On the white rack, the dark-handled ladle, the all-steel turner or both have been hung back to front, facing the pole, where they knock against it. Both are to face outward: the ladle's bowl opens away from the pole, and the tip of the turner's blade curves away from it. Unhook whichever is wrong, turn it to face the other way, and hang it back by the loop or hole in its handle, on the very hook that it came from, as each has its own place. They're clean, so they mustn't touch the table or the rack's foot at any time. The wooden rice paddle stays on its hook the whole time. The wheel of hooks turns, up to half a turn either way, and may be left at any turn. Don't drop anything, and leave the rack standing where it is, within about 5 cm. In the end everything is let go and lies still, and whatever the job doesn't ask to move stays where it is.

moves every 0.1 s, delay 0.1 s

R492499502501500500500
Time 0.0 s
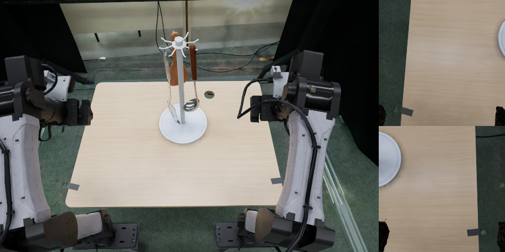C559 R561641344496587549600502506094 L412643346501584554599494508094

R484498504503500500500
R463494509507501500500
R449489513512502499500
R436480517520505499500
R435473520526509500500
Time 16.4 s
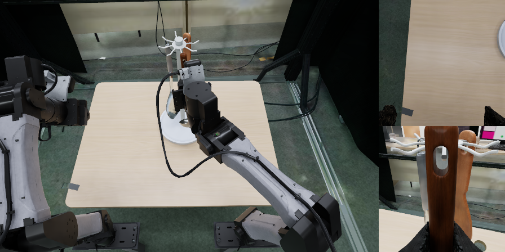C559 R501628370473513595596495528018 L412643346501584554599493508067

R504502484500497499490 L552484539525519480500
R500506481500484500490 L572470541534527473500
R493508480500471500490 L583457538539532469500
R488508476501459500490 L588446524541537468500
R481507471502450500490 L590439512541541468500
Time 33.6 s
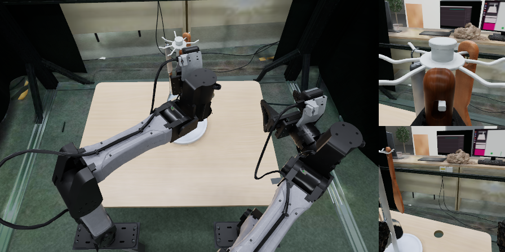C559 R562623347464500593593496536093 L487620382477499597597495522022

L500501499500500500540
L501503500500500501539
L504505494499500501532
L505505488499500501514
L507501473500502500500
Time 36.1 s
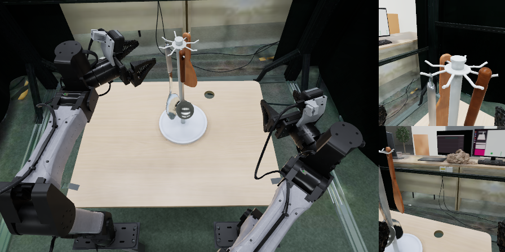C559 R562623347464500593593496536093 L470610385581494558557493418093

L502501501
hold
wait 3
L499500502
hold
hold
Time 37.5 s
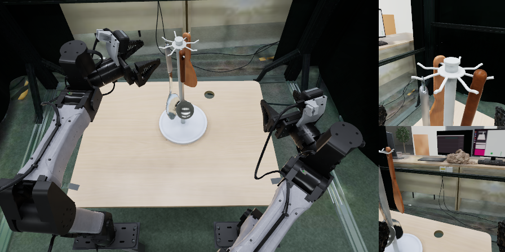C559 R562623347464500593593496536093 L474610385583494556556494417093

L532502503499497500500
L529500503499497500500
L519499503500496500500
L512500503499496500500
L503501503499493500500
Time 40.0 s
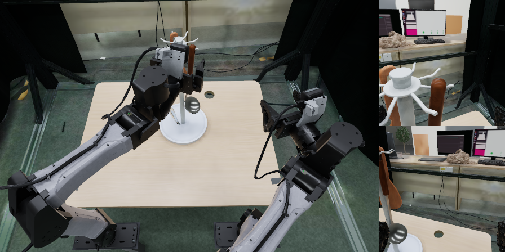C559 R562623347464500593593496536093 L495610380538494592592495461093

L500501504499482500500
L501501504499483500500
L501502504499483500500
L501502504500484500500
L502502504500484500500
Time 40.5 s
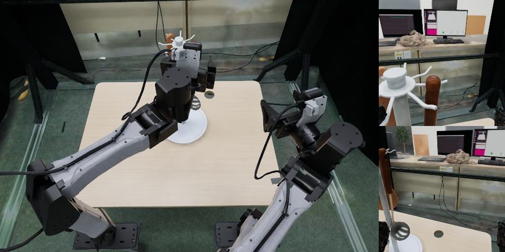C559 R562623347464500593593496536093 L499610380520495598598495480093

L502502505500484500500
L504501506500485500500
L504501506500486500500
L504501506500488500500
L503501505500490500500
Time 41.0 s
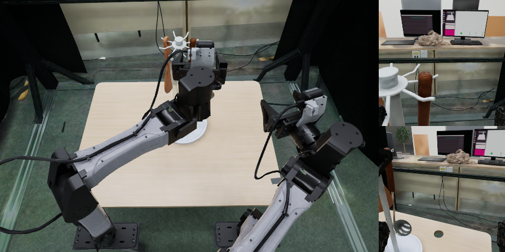C559 R562623347464500593593496536093 L501610381505494600600496495093

L502502504500492500500
L502502502500492500500
L502502500500493500500
L506502489500495500500
L510503479500496500500
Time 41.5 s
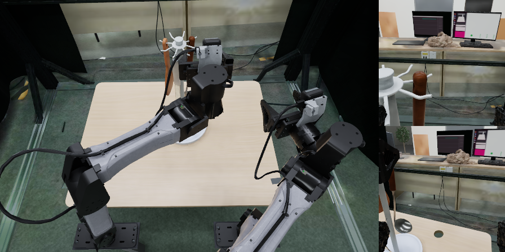C559 R562623347464500593593496536093 L503610382496493600600495503093

L513502472500501499500
L513502471501504499500
L492508471501511499500
L470514469501516500500
L445513479501518500500
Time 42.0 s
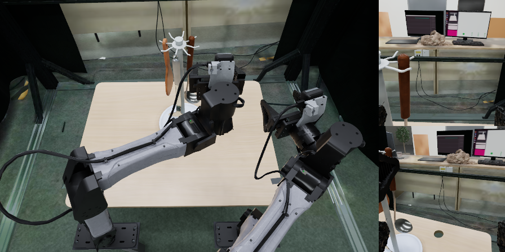C559 R562623347464500593593496536093 L510615371503494600600496497093

L436504491502519497500
L439504506502510497500
L452511510500503499500
L480513505499503501500
L494514501499504502500
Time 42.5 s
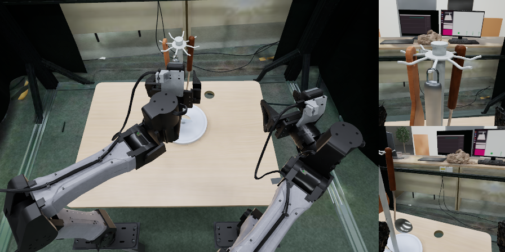C559 R562623347464500593593496536093 L486617370512493599599495488093

L497508499499504501500
L495505499
L494504499
L493504499
L494503498
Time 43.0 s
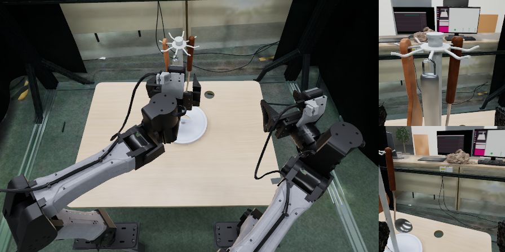C559 R562623347464500593593496536093 L486619371515495599599496485093

L496500498
L498499499
hold
hold
hold
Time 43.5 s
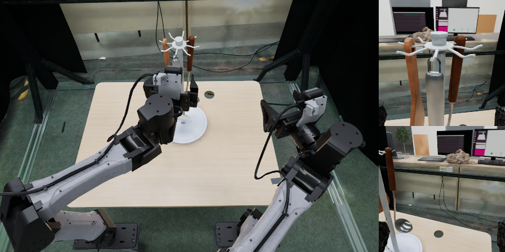C559 R562623347464500593593496536093 L485619370516494599599496484093

hold
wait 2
L499504504500501500463
L498508507500503500463
L497511512500506500481
L498511513501508499500
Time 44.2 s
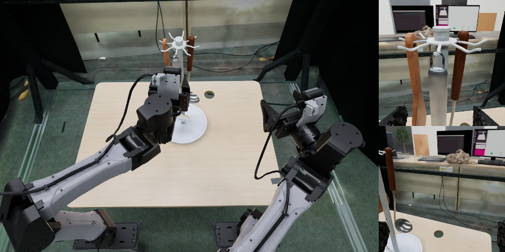C559 R562623347464500593593496536093 L484622372517496598599497483057

L501509515502508498500
L505508516502508498500
L510507520502507498500
L514510524501505499500
L516514524500504500500
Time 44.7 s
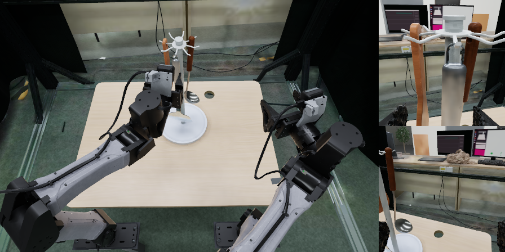C559 R562623347464500593593496536093 L481625378522495597597496477057

L514509522
L510498515502502498500
L508490510504501497500
L507486506504501497500
L507486506504501497500
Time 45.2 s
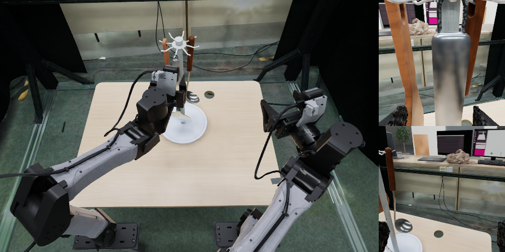C559 R562623347464500593593496536093 L484632383525498597597497475057

L506488506503501498500
L506489506503500498500
L505491505
L503496503
L501499501
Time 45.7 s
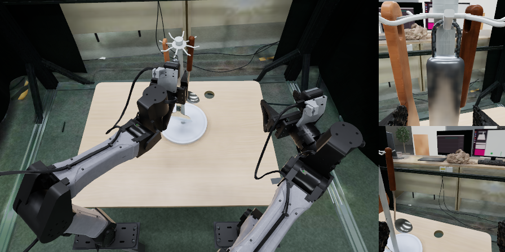C559 R562623347464500593593496536093 L485629385525495597597495475057

hold
hold
L500500500500500500460
L500500500500500500460
L500500500500500500462
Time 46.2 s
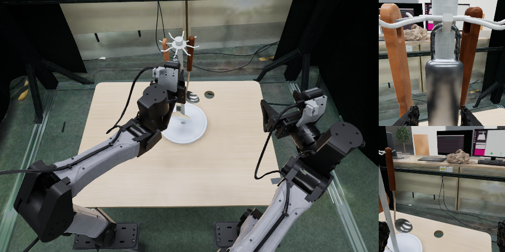C559 R562623347464500593593496536093 L485629385525494597597495475030

L500501500500500500479
L500500500500500500479
L500500500500500500479
L500498500
L500497500
L500495500
L500493500
L500493500
L500494499
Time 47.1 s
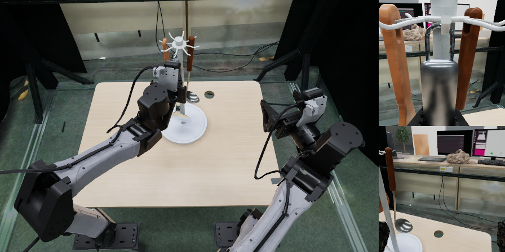C559 R562623347464500593593496536093 L485629385525494597597495475021

L500495499
L499496499
L499496499
L499495499
L499495499
L499495499
L499496499
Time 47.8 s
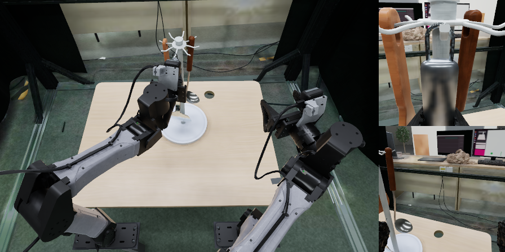C559 R562623347464500593593496536093 L486628385525495597597495475021

L499497499
L499497499
L499497499
L499497499
L499495499
L500494499
L500493496
L499494493
L497494491
L497492488
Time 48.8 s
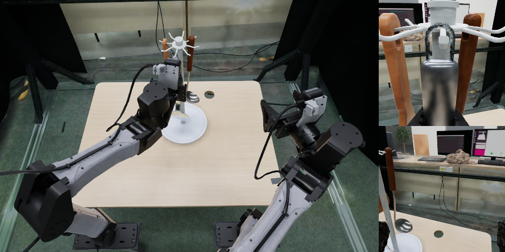C559 R562623347464500593593496536093 L486627385525495597597496475021

L498492489
L497493488
L497496488
L496495489
L496496488
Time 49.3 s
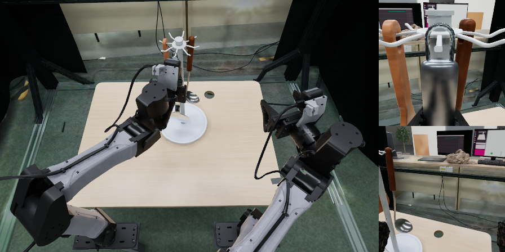C559 R562623347464500593593496536093 L486626383526495596596496474021

L495497488
L495498490
L495499491
L495500493
L496500494
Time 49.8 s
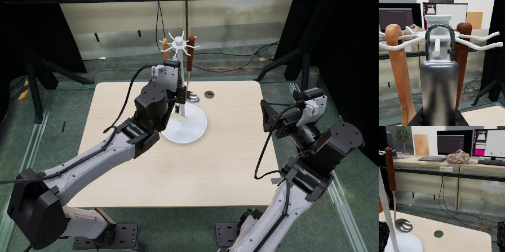C559 R562623347464500593593496536093 L486625381526496596596496474021

L496500494
L496500494
L497501495
L499502498
L500502500
hold
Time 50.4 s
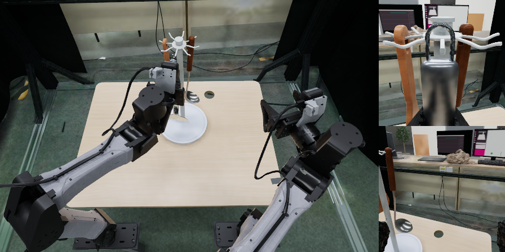C559 R562623347464500593593496536093 L484624380525495597597496475021

hold
hold
L501502500
L501502500
L501502500
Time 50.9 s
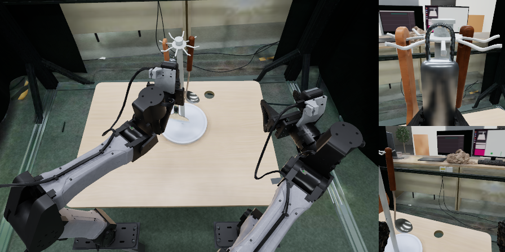C559 R562623347464500593593496536093 L484624380525494597597495475021

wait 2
R500500500500500500463 L500501497
R500500500500500500463 L499502494
R493500501500497501480 L497501486499501501490
R486500502500493500500 L495498480500503500490
R467499503500483500500 L495495477500515500490
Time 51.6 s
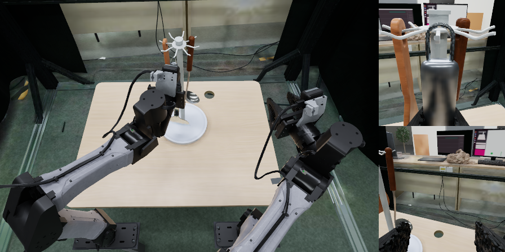C559 R561623347463500593593496537057 L485625377526495596596496473021

R450498503501474500500 L498497478500528500490
R432496498501464500500 L504502475499542502490
R424493493502459500500 L509507471497552503490
R421491483502457500500 L518511458496560504490
R421489475503456499500 L524512445496565504490
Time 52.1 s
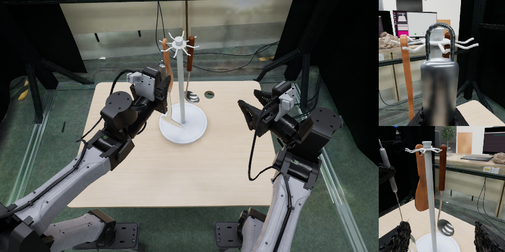C559 R537624350430500572572499570056 L481621372554490583583495445021

R425489466504455499500 L524512425496568503490
R427489459504454500500 L520510411496569503490
R437491455504457500500 L515508403496562502490
R445493454503460500500 L509506401496554502490
R463493462503470500500 L504507419495540502490
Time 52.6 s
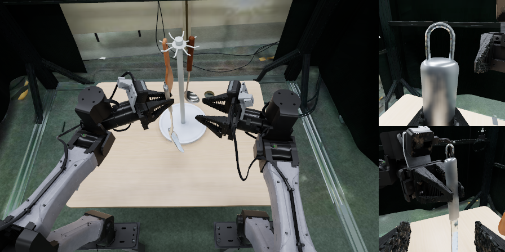C559 R505624339402499521521499598056 L491622350595491528528498404021

R476493471503477500500 L500507440493528502490
R489495483502487500500 L499510467491517503490
R495495490502492500500 L499514483489510503490
R498496493502495500500 L499514493489506503490
R498497495502496500500 L499513496489504503490
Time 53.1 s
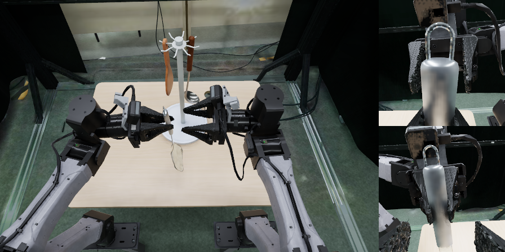C559 R496622331400499499499499600056 L494620332600491501501503400021

R498498496501497500500 L498512497489503503490
R499498496 L498512498489503503490
R499498497 L499511498490502503490
R499499498 L499509500492501502490
L499506501494500501490
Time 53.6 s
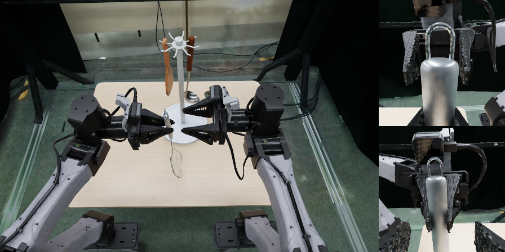C559 R496621330400499496496496600056 L494622330600492498498497400021

L499503502497500501490
L499502502
hold
hold
hold
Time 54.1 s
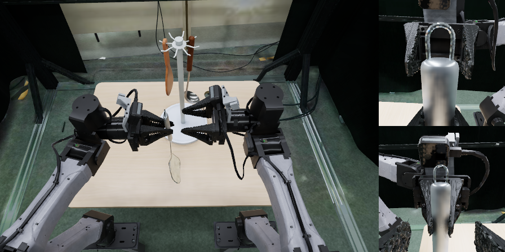C559 R495621330400499496496497600056 L494624330600493498498492400021

hold
hold
L501498501
L500498500
L500497500
L500497500
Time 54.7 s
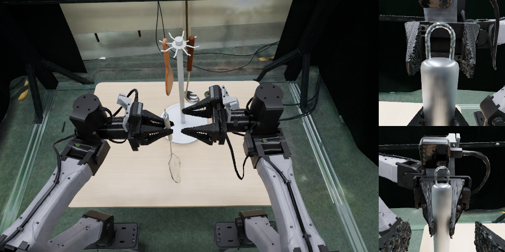C559 R495621330400499496496497600056 L494624331600494498498492400021

L500497500
L500497500
R494499499 L500497500
R487498499 L500497500
R478497499 L500497500
R473496502500503500500 L500498500
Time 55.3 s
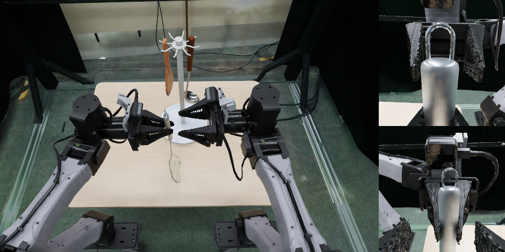C559 R492621327400499492492497600056 L494624331600494498498493400021

R474496507500505500500
R478497510500507500500
R488497513500508501500
R495497512501507501500
R500496511501507501500
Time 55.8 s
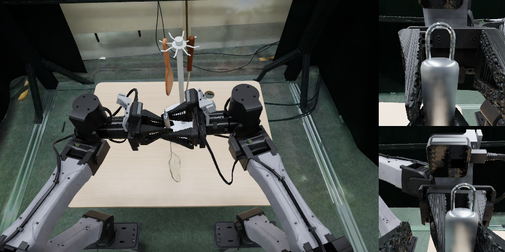C559 R483622326400500490490498600056 L494624331600494498498493400021

R500496509502505501500
R500496507502505501500
R500496507502504501500
R501496505502503501500
R501497503
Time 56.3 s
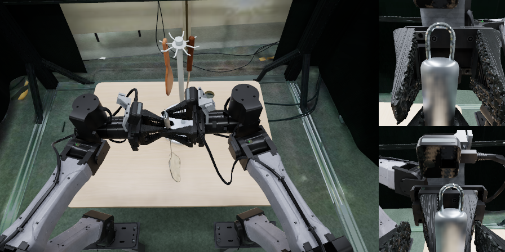C559 R483621328400500494494498600056 L494624331600494498498493400021

R501497502
R501498501
hold
hold
R500500500500500500460
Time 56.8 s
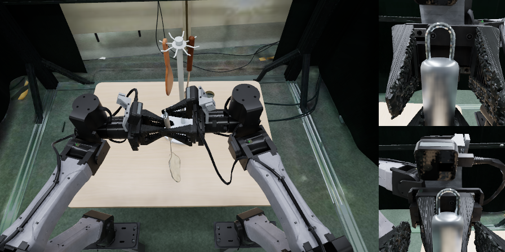C559 R483621328400499495495497600056 L494624331600494498498493400021

R500500499500500500460
R500500499500500500463
R500500498499499500479
R500500497499499500479
R500500497500499500479
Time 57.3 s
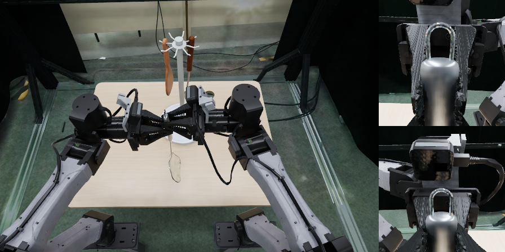C559 R483621329400499496496496600021 L494624330600493497497493400021

R500500498
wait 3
L500500500500499500540
L500500500500499500540
L499500500499499500540
L499501500498500500536
L492502500498500500529
L485502500498500500513
